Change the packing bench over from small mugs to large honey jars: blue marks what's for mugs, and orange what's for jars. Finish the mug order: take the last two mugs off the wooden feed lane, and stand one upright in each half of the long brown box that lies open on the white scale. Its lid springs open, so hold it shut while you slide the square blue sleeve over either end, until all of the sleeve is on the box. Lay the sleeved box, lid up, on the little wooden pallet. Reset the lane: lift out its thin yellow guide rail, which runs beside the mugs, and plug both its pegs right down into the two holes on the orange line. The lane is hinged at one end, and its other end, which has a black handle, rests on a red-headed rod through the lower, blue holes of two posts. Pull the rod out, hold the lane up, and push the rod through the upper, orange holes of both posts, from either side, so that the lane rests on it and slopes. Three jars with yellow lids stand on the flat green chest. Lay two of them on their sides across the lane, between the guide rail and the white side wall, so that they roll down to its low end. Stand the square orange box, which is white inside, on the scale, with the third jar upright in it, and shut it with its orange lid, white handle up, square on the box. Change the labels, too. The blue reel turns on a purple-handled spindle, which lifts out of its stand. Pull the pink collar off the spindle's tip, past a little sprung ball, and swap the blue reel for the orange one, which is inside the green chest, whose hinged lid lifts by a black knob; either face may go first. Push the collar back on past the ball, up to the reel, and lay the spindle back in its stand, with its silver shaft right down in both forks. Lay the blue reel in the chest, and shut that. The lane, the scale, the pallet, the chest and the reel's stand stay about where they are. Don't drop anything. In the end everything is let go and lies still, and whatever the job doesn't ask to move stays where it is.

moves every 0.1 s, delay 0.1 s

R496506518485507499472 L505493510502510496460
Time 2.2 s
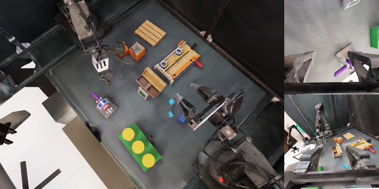C573 R533631294439510578576535555069 L461679322522590462469543585069

R493511536471513497472 L509487520505520492460
R488518543463518496484 L515481526504524490460
R488520545463521495500 L516480528504524490465
R489523544465524493500 L516481529504524489477
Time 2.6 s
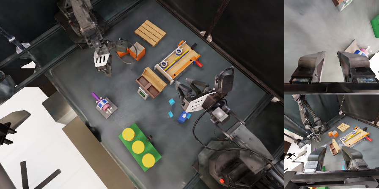C573 R532637305453540579584548526041 L463675329520590462498539592015

R490524543467524491500 L515482529503525489495
R489525541467524492500 L516483529502526489500
R489527539466524493500 L515485530502525489500
R490530539465525495500 L516487530502524489500
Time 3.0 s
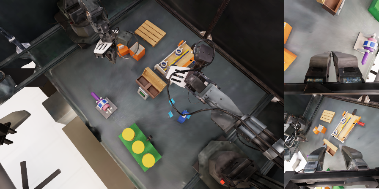C573 R529649320481576562589540478041 L469670339519590460537531587000

R492531540465526496500 L515488530502524488500
R493534541465526498500 L516491531501524488500
R492534541466525500500 L516492530500523488500
R494533535473520501500 L516493531500522487500
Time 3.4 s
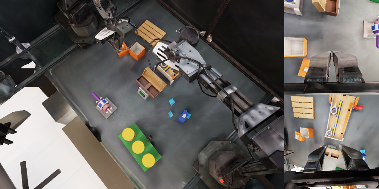C573 R525665333500597524578515439041 L474667350518588456570520569000

R495531528480515502500 L516494531499521486500
R496517517490508502500 L516495530498520485500
R498505510498504502500 L516496530498519485500
R498492506502502502500 L511497519498511491500
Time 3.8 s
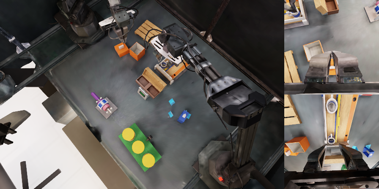C573 R524679340502600498567497426041 L479665361520585450590504543000

R499488505503501502500 L505497507498503497500
R500486506503501501500 L501498498
R499486505503501501500 L501499498
R500485505504501501500 L501499498
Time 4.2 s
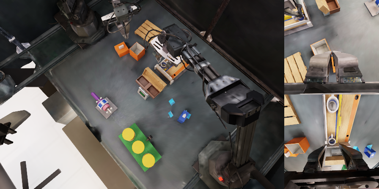C573 R524680340501600497567497426041 L481665365521583448593500537000

R500485505504501501500 L501499498
R500486504503501501500
R500487504
R500490503
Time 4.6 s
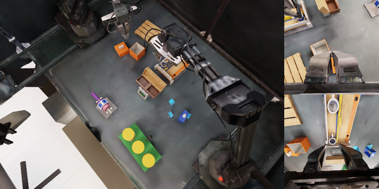C573 R523678341501600499567499426041 L481665365521582447593500537000

R500495501
R500497501
hold
hold
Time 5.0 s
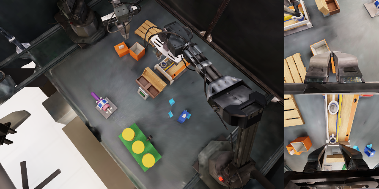C573 R523676342501600500566500425041 L481665365521582447593501537000

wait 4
R500502500
R501503501
R502508501500501500500
R504512501
R503521500
R503529497
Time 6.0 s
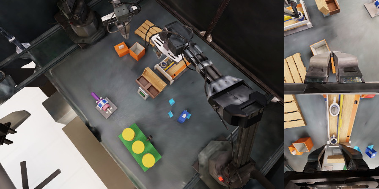C573 R524677343500600502566502425041 L481665365521582447593501537000

R502526496
R503520495497501499500
R503515495497501499500
R503513495497500499500
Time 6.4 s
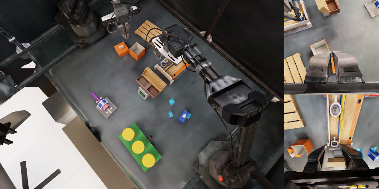C573 R524680344499600503565503424041 L481665365521582447593501537000

R502514495497500499500
R502512495497500499500
R501509496
R502506498
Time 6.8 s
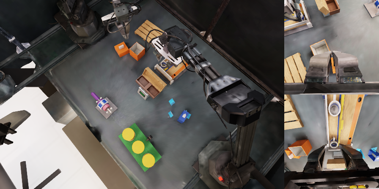C573 R524682343500600502565501424041 L481665365521582447593501537000

R501504498
R500502499
hold
hold
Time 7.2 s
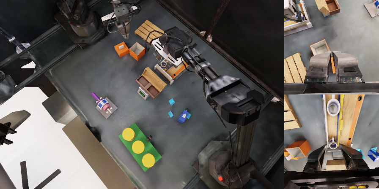C573 R524684342500600500565500424041 L482665365521582447593501537000

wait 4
R500499500500500500460
R500500500500500499460
R500500500500500500474
R500499500500500500474
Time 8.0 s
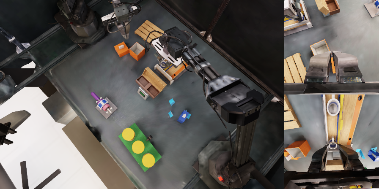C573 R524684342500600500565500424026 L482665365521582447593501537000

R500499500500500500474
R499495502
R499491504
R499475504
R499461504
R498447503501499500490
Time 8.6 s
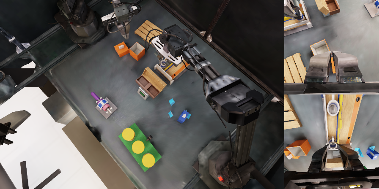C573 R524680342501600499565499424026 L482665365521582447593501537000

R497438503
R491439496503484501490
R483443487503470502490
R474458479503458502490
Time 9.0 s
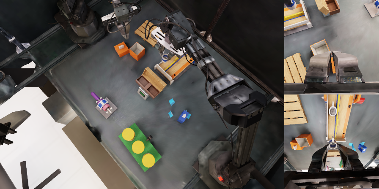C573 R524664342502600498573497432026 L482665365521582447593501537000

R467472473502451502490
R466482471502449502490
R468490470501449501490
R469493470501449501490
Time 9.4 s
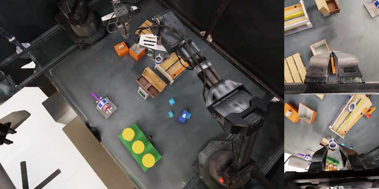C573 R515657333501600499599499486026 L482665365521582447593501537000

R469495470501449501490
R470504472502451502490
R471513473502453502490
R479524481501469502490
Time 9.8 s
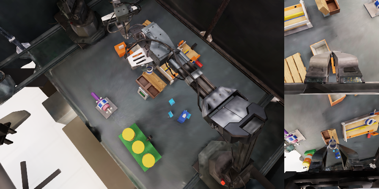C573 R505660324502600499588499548026 L482665365521582447593501537000

R487530487501483501490
R494527494501493501490
R497524497501497501490
R497519498
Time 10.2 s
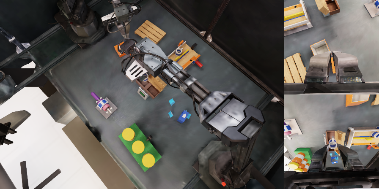C573 R502669321501600501576499565026 L482665365521582447593501537000

R496515498
R496509497
R497504498
R498503497
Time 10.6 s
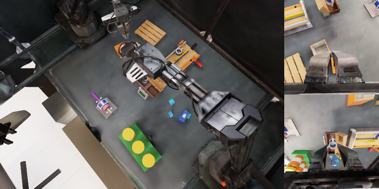C573 R502674321501600501576499565026 L482665365521582447593501537000

R497502497
R497502497
R497501497
R497501497
R497501498
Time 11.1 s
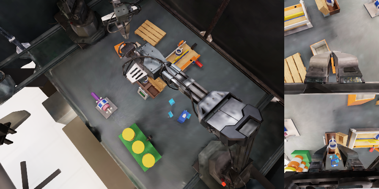C573 R501674321501600501575499566026 L482665365521582447593501537000

R498500498
hold
hold
hold
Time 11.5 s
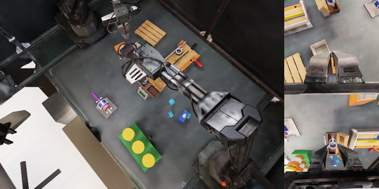C573 R501674320501600501575499566026 L482665365521582447593501537000

R500500500
R500501499
R500502498
R500502498
R500502499
R499502499
R500503500
